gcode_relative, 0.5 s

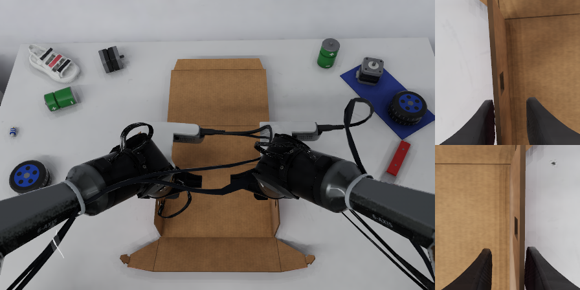R 284 -81 60, 28 -5 -96, -2 -100 5, 19. L 285 116 59, 28 5 -96, -2 -100 -6, 20. Camera 5 1 706, 49 2 -87, 1 -100 -2

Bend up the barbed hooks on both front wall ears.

T1 G91 G1 X-8.8 Y1.5 Z30.4 A0.0 B0.0 C0.0 S20.0
T2 G91 G1 X-8.2 Y-1.7 Z32.9 A-0.7 B-0.3 C0.8 S20.4
